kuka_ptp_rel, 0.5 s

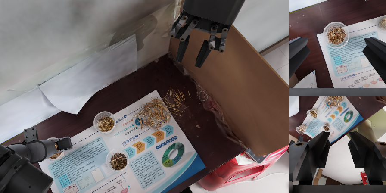R joints 13 100 126 -6 -13 114 61, 473 -115 395, -18 32 -93, -72 -68 -10, 29. L joints -26 69 37 -94 -103 54 -48, 534 258 142, 25 -7 -97, -28 -96 0, 76. Camera 266 117 972, 29 -18 -94, -51 -86 0

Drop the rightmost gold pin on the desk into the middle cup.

R: PTP_REL {A1 -3.23, A2 4.58, A3 2.92, A4 27.96, A5 -31.25, A6 -29.66, A7 22.12}
R: GRIP(30.4)
L: GRIP(77.6)
